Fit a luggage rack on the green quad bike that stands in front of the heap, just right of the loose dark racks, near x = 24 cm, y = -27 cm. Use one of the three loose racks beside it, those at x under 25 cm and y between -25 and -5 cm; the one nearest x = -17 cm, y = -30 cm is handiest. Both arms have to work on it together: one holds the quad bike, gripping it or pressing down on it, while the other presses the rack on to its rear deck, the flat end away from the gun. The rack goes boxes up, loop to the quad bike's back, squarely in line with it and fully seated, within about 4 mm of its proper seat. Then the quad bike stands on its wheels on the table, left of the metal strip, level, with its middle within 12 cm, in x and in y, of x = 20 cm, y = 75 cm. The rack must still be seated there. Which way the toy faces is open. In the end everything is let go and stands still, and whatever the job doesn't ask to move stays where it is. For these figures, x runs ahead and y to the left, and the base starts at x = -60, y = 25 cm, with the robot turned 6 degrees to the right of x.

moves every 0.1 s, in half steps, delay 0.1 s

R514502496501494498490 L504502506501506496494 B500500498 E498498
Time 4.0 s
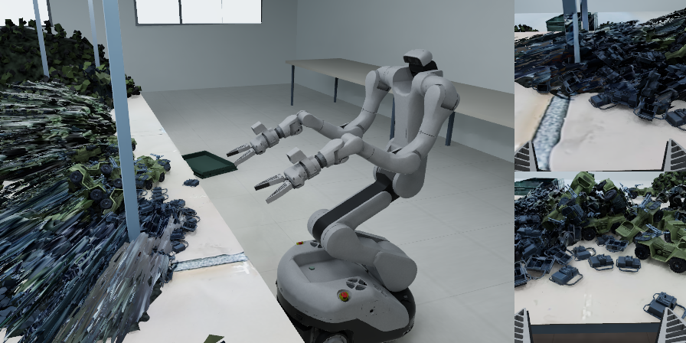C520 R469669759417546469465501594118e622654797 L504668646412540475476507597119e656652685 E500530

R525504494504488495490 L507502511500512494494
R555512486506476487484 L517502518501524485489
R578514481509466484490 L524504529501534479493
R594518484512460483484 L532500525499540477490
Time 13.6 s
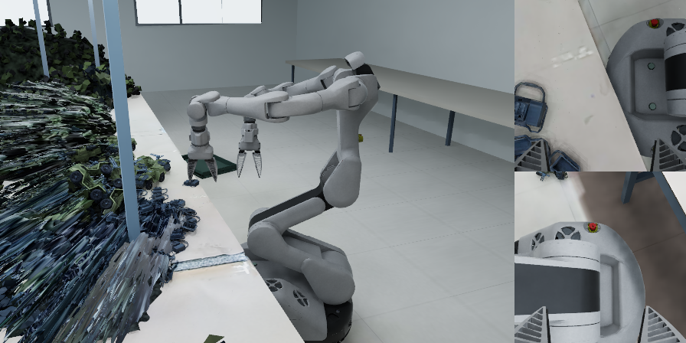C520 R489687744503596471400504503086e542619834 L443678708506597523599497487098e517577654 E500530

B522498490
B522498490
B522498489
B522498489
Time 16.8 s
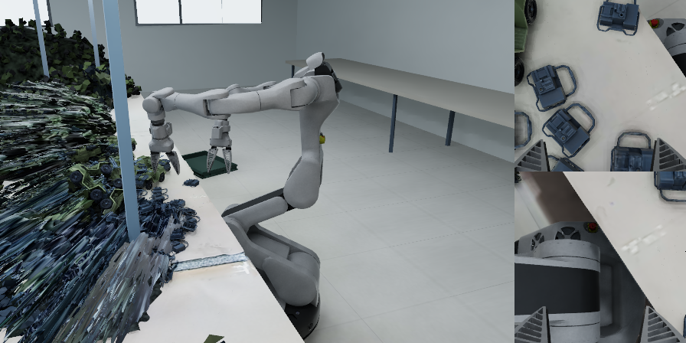C520 R451687760498596471402504521086e519619839 L399678732510597521595497470098e463577666 E500530

B522498490
B522498489
B522498489
B522498489
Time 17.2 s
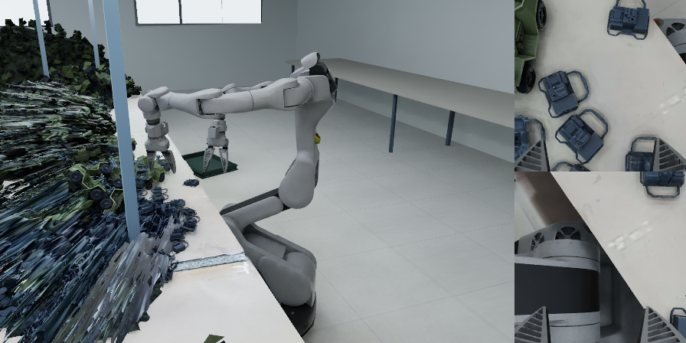C520 R447687762497596471403504523086e516619840 L394678735510597521595497468098e456577668 E500530

B522498489
B523498489
B523498489
B523498489
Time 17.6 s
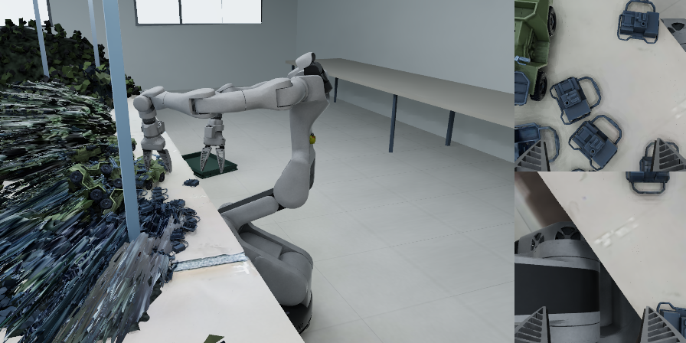C520 R443687765497596471403504525086e514619841 L389678739511597521594497465098e450577670 E500530

B522498489
B522498490
B522498489
B522498489
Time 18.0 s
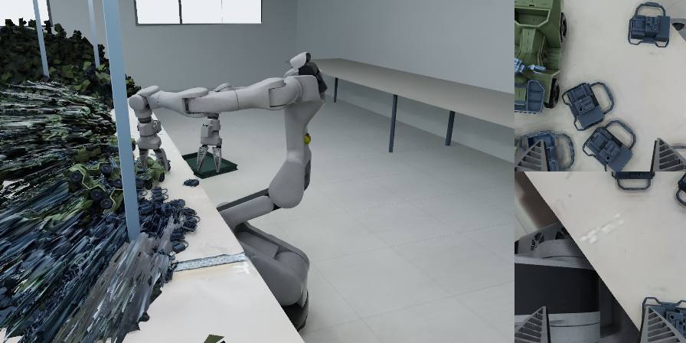C520 R438687767496596471404504527086e511619842 L385678743511597521593497464098e443577672 E500530

B522498489
B523498489
B523498489
B523498489
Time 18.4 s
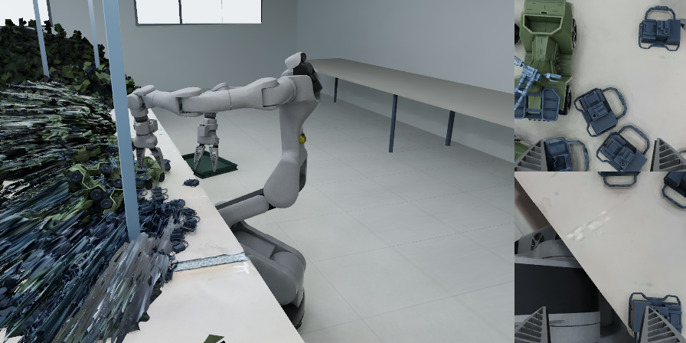C520 R434687770495596471404504529086e508619843 L380678747512597520592497461098e437577675 E500530

B522498490
B522498490
B522498489
B522498489
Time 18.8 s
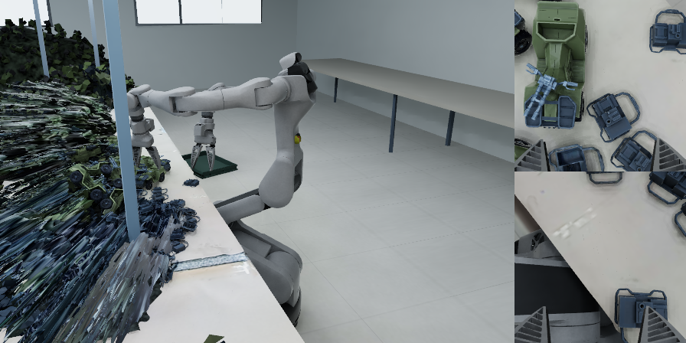C520 R431687772495596472405504531086e506619844 L376678750512597520591497460098e431577677 E500530

B522498489
B522498489
B522498489
B523498489
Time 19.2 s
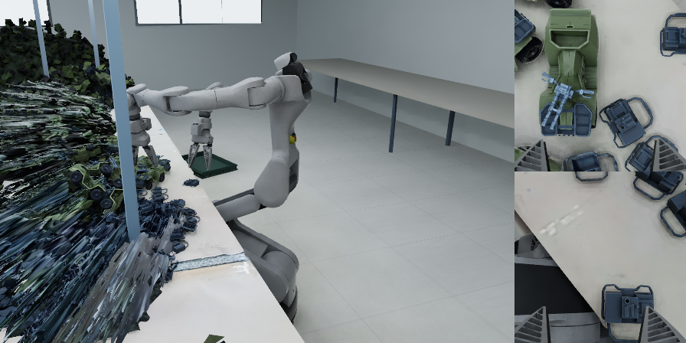C520 R426687775494596472406504533086e503619845 L371678755513597520590497457098e424577680 E500530

B523499489
B523499489
B522499489
B522498489
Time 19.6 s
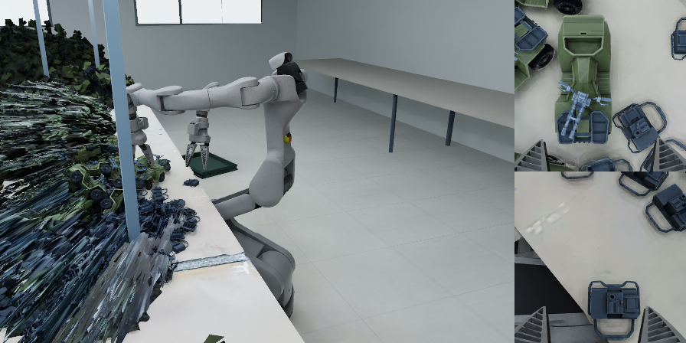C520 R422687778493596472407504535086e501619846 L366678759513597520589497455098e418577683 E500530

B517499493
B512499496
B508500498
hold
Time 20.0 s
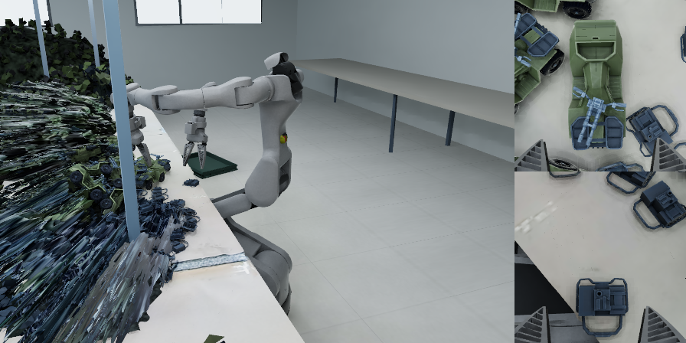C520 R419687780493596472407504537086e499619847 L363678761513597519589497454098e414577685 E500530

hold
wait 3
R497510499496500501500 L501512504
R497518497493500503500 L503522507
R498538494486502503500 L506544515499498498500
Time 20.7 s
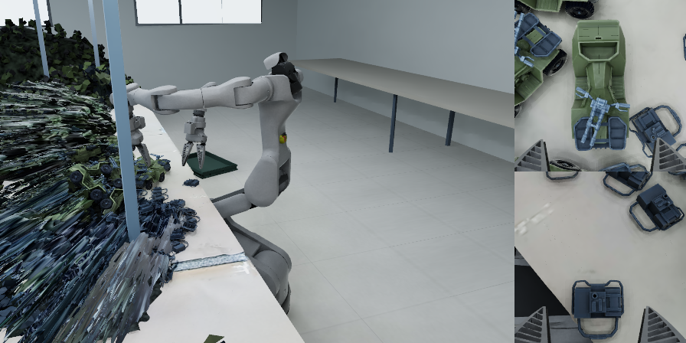C520 R417688780491595470407503536086e501621847 L362679762513597520589497454098e414578687 E500530

R499552492482502503500 L508560520e500510532
R502564488486502502500e537526500 L510568520e502512532
R503566486491500499500e521522494 L501556519
R499554487 L505556513
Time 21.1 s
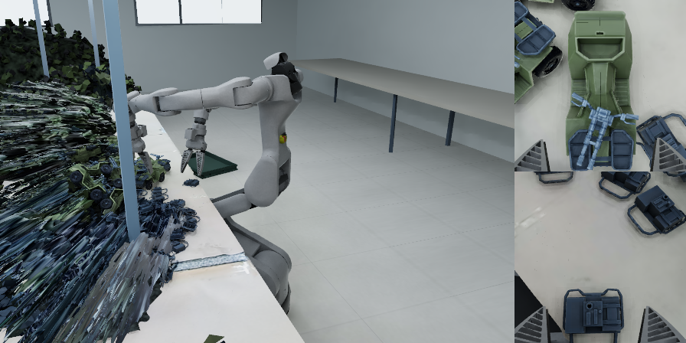C520 R416698778488591461407504537086e506626847 L363691766513597520589497455098e414581692 E500530

R499546487 L509556507
R500532489 L508540503
R501524493 L507528501e501498513
R501514497 L503514501e501492508
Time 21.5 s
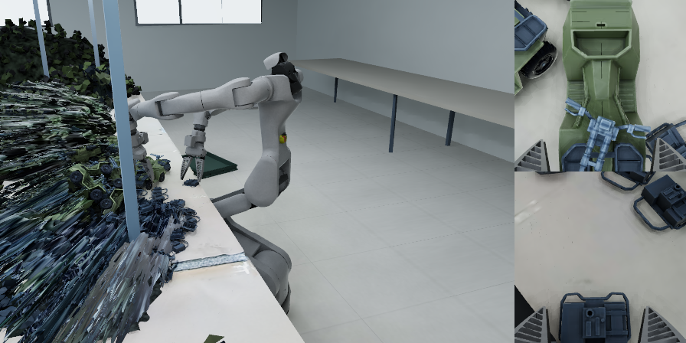C520 R415704776489591461407504536086e507628845 L365701766514597519589496455098e414585695 E500530

R502510499 L494494507
R501506502 L498496505
R503506501
R503506501
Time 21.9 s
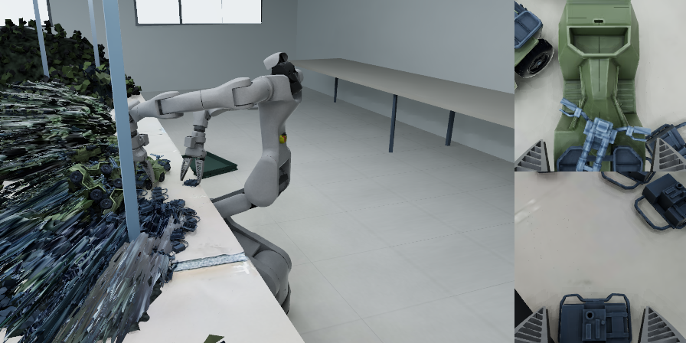C520 R415704776489591461407504536086e507629845 L364700766514597519589496455098e414585696 E500530

R503506501
R501504502
hold
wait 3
R500502500500502500476 L500500500500500500474
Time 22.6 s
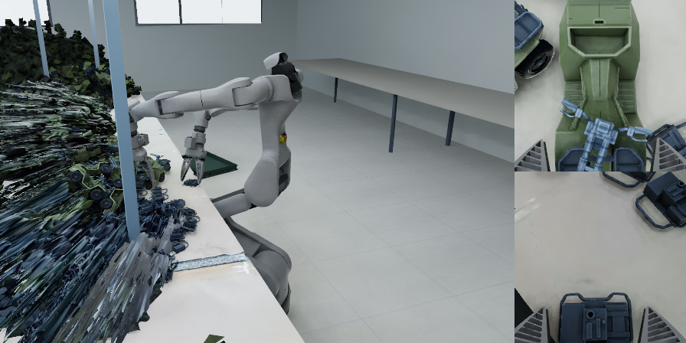C520 R416705776489591461407504536086e507629845 L364700767514597519589496455098e414584696 E500530

R500502500500502500476 L500500500500500500474
R502500499500500500481 L500500500500500500484
R500498500500500500490 L500500500500500500485
R500492500500500500491 L500500500500500500485
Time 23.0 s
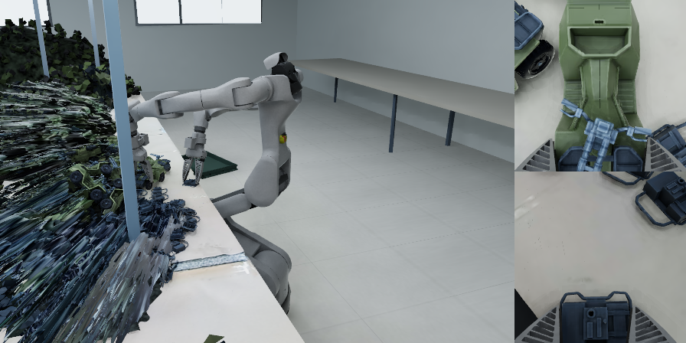C520 R416706776489591461407504537062e507629845 L364700767514597519589496455082e414584696 E500530

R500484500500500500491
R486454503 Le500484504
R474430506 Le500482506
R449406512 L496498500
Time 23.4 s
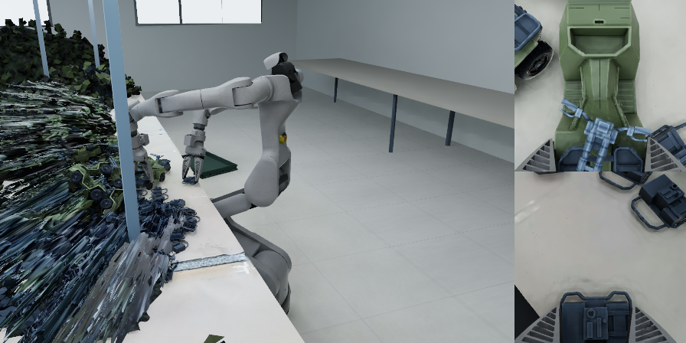C520 R414698778489592461407504537062e503626845 L364700767514597519589496455082e415583697 E500530

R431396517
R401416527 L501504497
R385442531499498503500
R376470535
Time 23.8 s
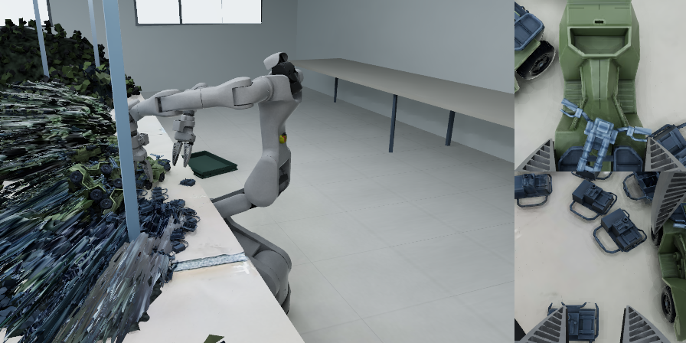C520 R397684783489591461407505537051e493619843 L364700767514597519589497455082e415583697 E500530

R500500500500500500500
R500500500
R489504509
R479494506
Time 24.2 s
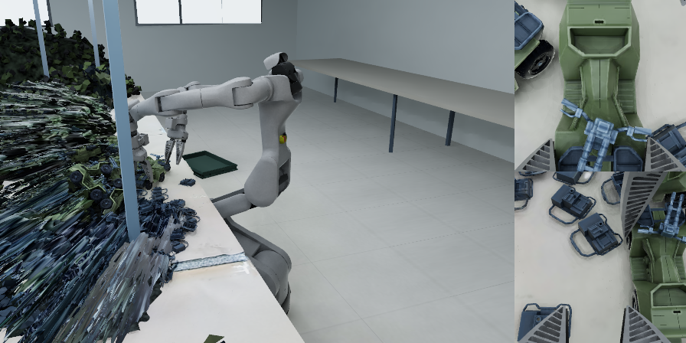C520 R390683786489591461407505537051e487616841 L364700767513597519589497455082e415583697 E500530

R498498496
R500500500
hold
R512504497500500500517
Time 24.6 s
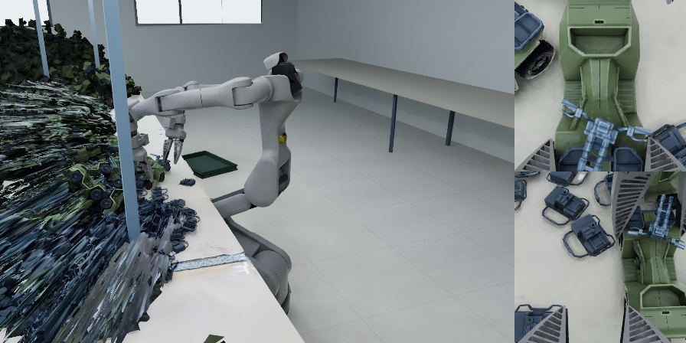C520 R390683785489591461407505537051e487616840 L364700767513597519589497455082e415583697 E500530

R526508494501500502517
R553518492501502502527
R576526486500504500520e559508539
R592538482499504498511e567512538
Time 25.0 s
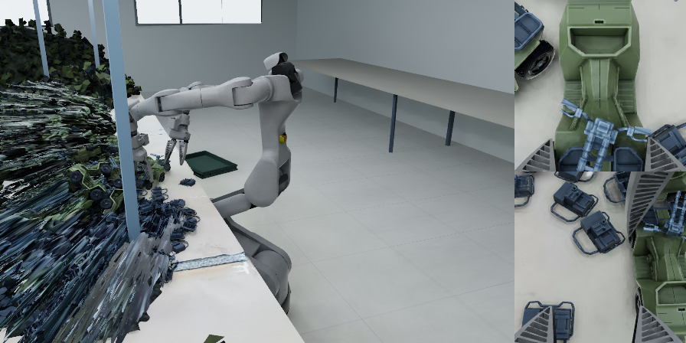C520 R399685783487591461407503538082e493618844 L364700767513597519589497455082e415583697 E500530

R591540485
R563560481
R534578482
R512572482
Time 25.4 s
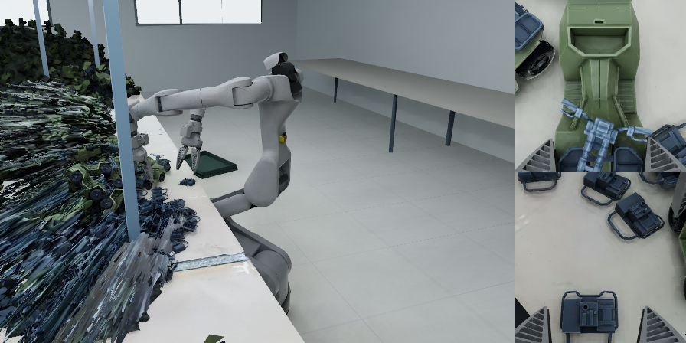C520 R411696780487591462408503539084e503622847 L364700767513597519589497455082e415583697 E500530

R500560483
R497538486
R499526492
R498514496
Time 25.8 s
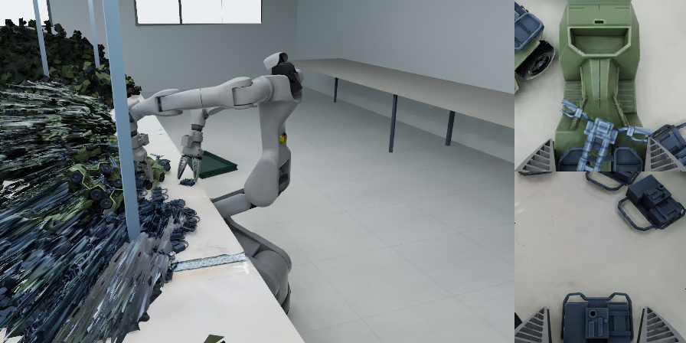C520 R411704778487591461408504539084e503626845 L364700767513597519589497455082e415583697 E500530

R499506498
hold
hold
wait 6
R500502500500502500479
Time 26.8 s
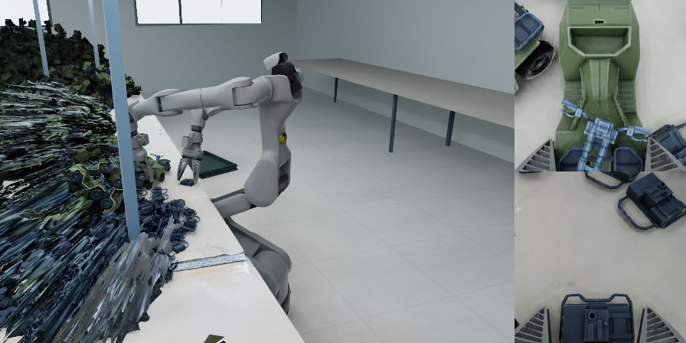C520 R411705777487591461408504539084e504627844 L364700767513597519589497455082e415583697 E500530

R500502500500502500479
R502498499500500500480
R499496498500500500490
R498498501500502500491
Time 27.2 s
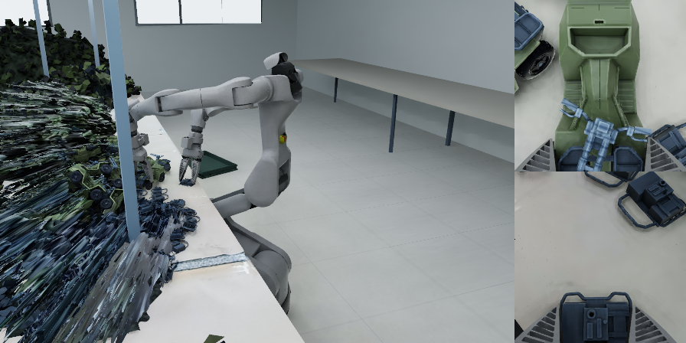C520 R411705777487591462408503539062e504627844 L364700767513597519589497455082e415583697 E500530

R498498501500502500491
R499496498498500501491
R499496498
R499482498
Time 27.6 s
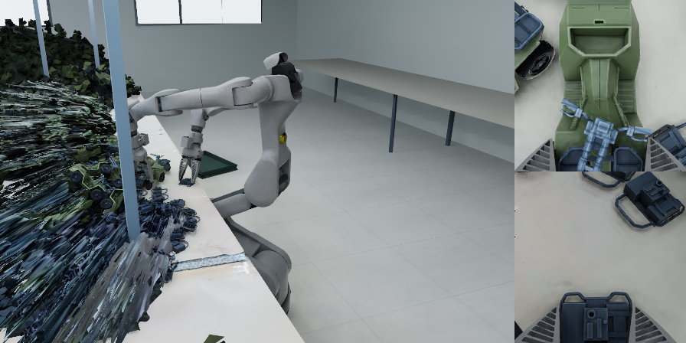C520 R411705778486591462408503540062e503626845 L364700767513597519589497455082e415583697 E500530

R497468499
R483444505
R470428510
R452418515500498500490
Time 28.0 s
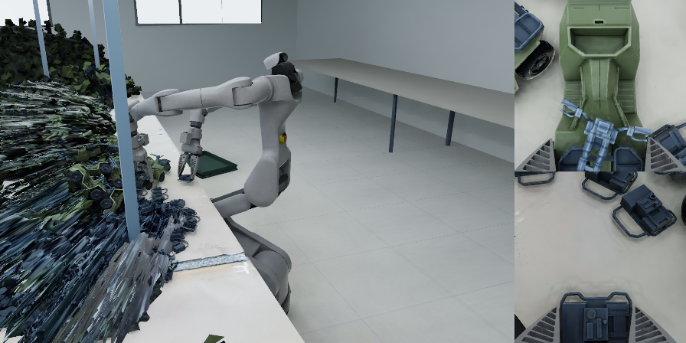C520 R408696778487591461408504539062e500623845 L364700767513597519589497455082e415583697 E500530

R445418518
R424434525501496502490
R406450529
R389470534501496502490
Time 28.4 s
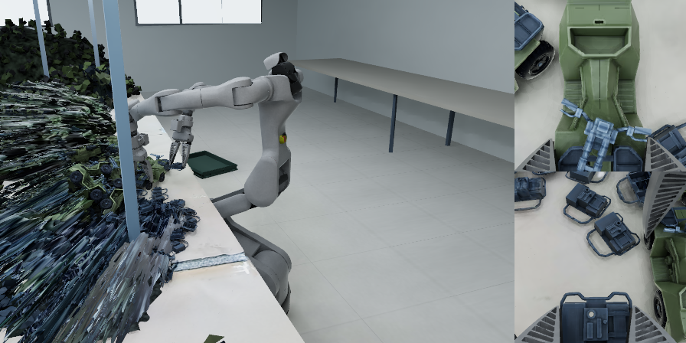C520 R395683783488591461407504537062e489616842 L364700767513597519589497455082e415583697 E500530

R384486534
R397496529e425464442
R414500522501496502490e432464439
R439494514
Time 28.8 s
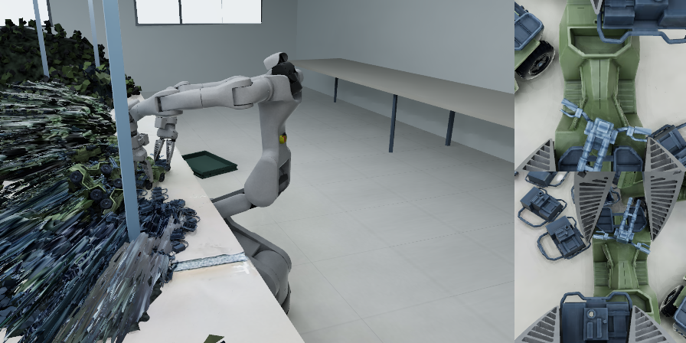C520 R375683790489591461407504536062e476610832 L364700767513597519589497455082e415583697 E500530

R467496503
R489502500
hold
hold
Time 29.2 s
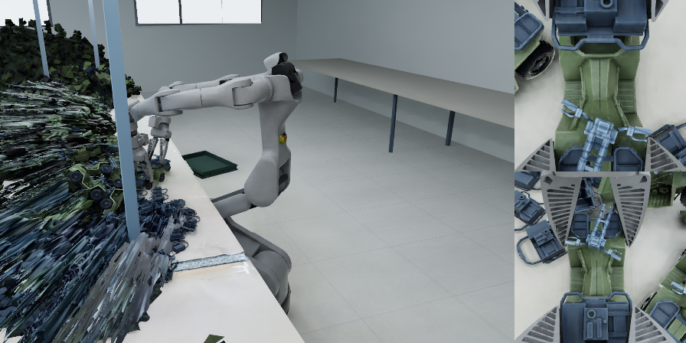C520 R371683790488591460406503535062e471608827 L364700767513597519589497455082e415583697 E500530

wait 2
R500502504
R500510504503498501490
R500516504
R499520503
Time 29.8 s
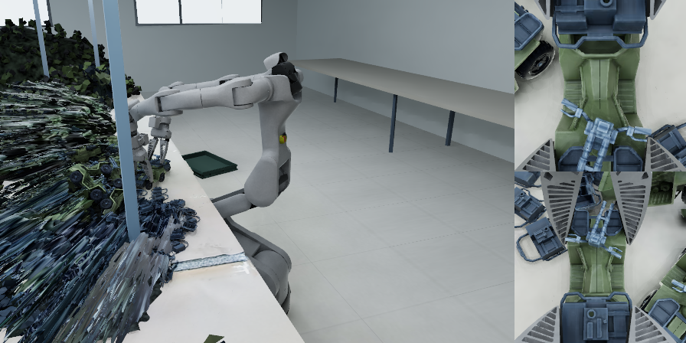C520 R371684790489591461406503534062e471608827 L364700767513597519589497455082e415583697 E500530

R501526502e499496503
R502526504e500494504
R497510503
R499510503
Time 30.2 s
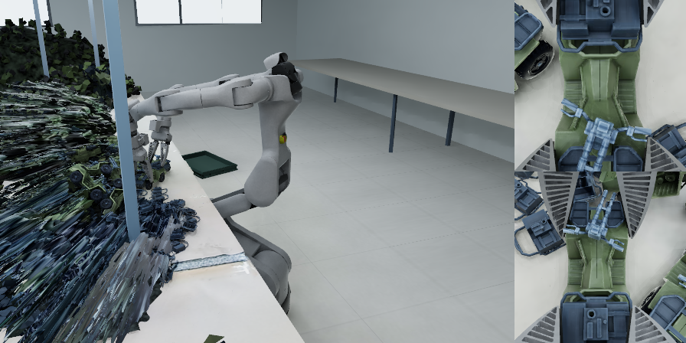C520 R371687791489591461406503534062e472608827 L364700767513597519589497455082e415583697 E500530

R502512504
R502512504
R501512502
R502512504
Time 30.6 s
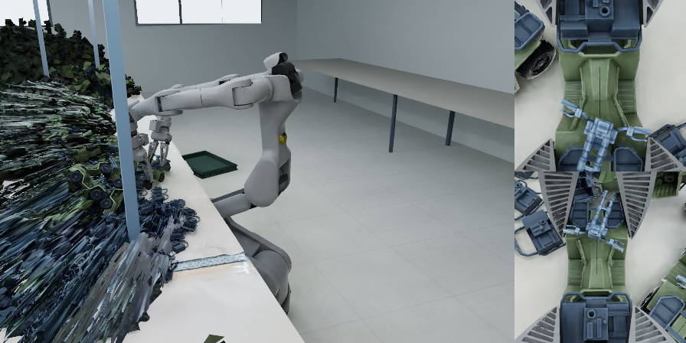C520 R371688791488591461406502534062e471608827 L364700767513597520589497455082e415583697 E500530

R503510503
R501506502
R501506502
R501506502
R501506502
R501506502
R503506501
R503506501
R501506502
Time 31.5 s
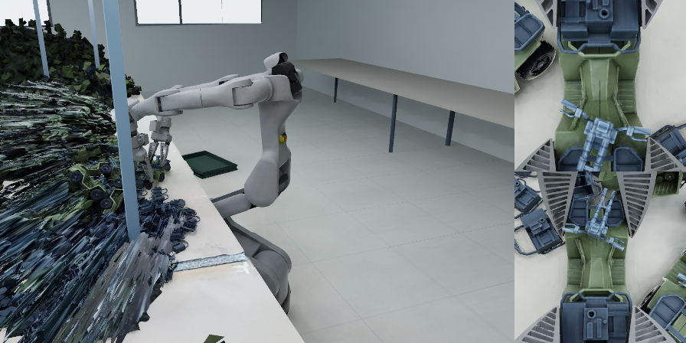C520 R371688791488591461406502534062e472608827 L364700767513597520589497455082e415583697 E500530

R501506502
R503504501
R502504499500500500509
R501502497
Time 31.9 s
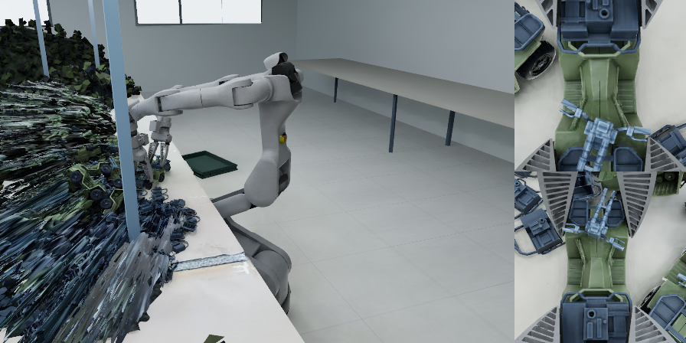C520 R371688791488591461406502534062e471608827 L364700767513597520589497455082e415583697 E500530

R501502497499500498520
R498500496499500498520
R501488497500500500516
R503478501500500500507e503478518
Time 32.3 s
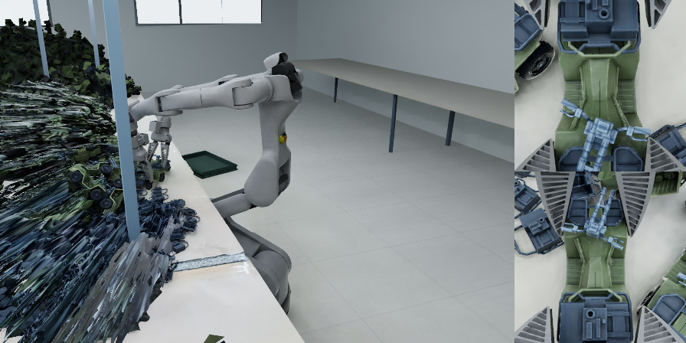C520 R371688790489591461406503534082e471607828 L364700767513597519589497455082e415582698 E500530

R504452520e506462532 Le501488508
R501422534 Le502486510
R516422560 L498496501
R529434583 L498494501
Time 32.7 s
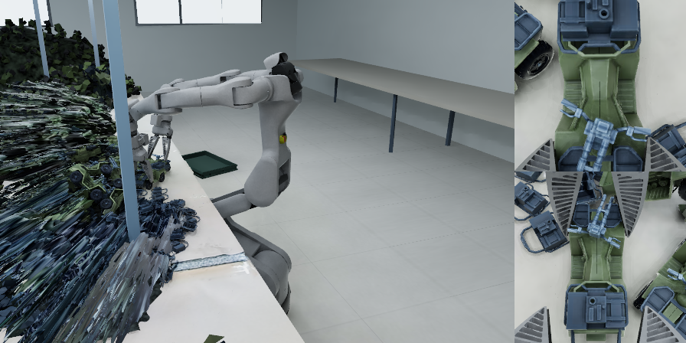C520 R373680796489592462406503534084e473602833 L364700767514597519589496455082e415581698 E500530

R530448589 L498476501
R529458588 L498460496
R521470563 L506430489
R514478544e515472522 L516410481
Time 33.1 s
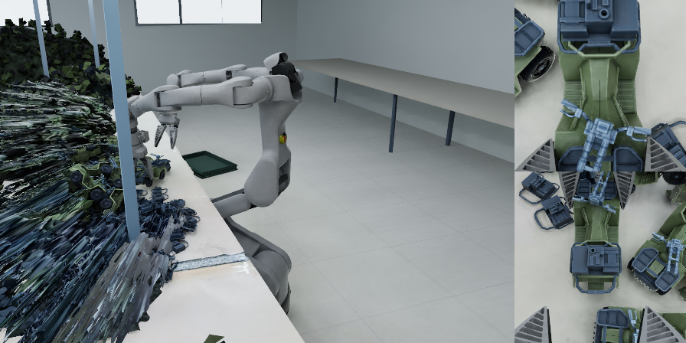C520 R380670813489591461406503534084e479597841 L366693766514597519589496454082e415576694 E500530

R507488523e508474514 L519400473
R490480508 L521402468e510424444
R491488499 L517426474e511438463
R495494498 L503444486
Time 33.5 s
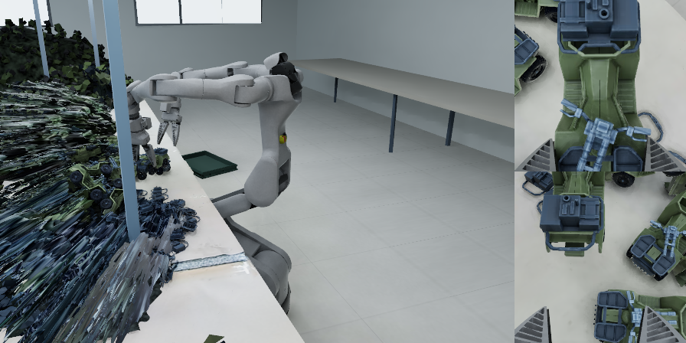C520 R381669816489592462406503534084e481594844 L371675761514597519589496454082e415565685 E500530

R495496498 L501474493
R497496497e499486503 L502492495
R497498499e499486503 L503500497
R494492500
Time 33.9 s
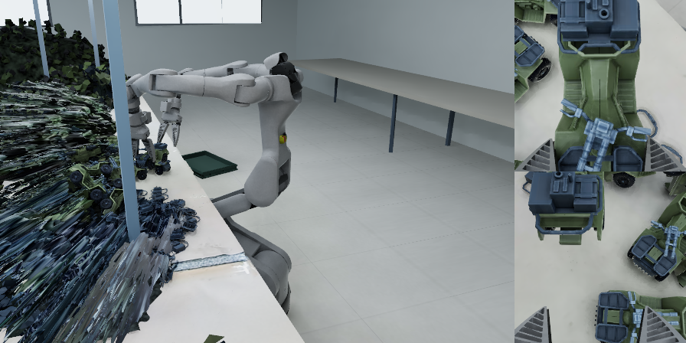C520 R381669816489591461406503534084e481593844 L370672760513597519589497454082e416561683 E500530

hold
hold
hold
hold
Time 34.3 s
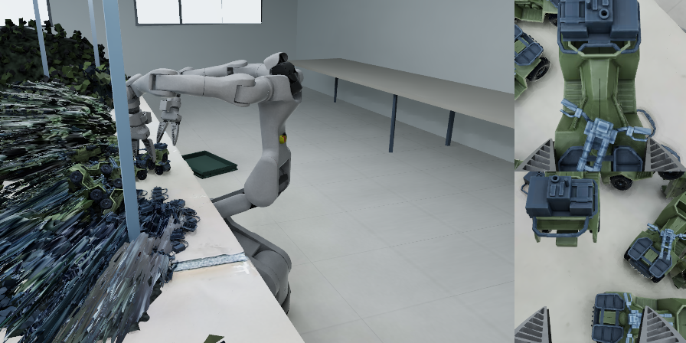C520 R381669816489592461406503534084e481593844 L371672760514597519589497455082e416561683 E500530

hold
hold
hold
B498503505
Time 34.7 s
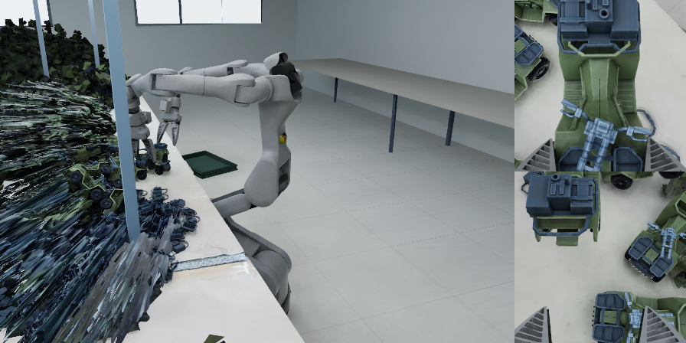C520 R380669816489591461406503534084e481592844 L371672760513597519589497455082e417561682 E500530

B494506510
B490509514
B487512516
B485513517
B484513517
